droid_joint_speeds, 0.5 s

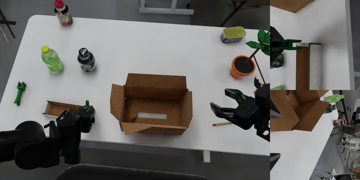R joints 10 -57 8 -113 -38 22 27, 438 -232 210, 55 66 -50, 77 -64 0, 65. L joints -29 63 -75 -121 -96 -6 -57, 370 212 104, 65 0 -76, 1 100 1, 10. Camera 140 4 896, 39 6 -92, 15 -99 0

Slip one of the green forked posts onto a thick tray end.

[0.00, 0.00, 0.00, 0.00, 0.00, 0.00, 0.00, 0.39, 0.05, -0.08, -0.03, 0.13, -0.08, 0.05, 0.06, 1.00]
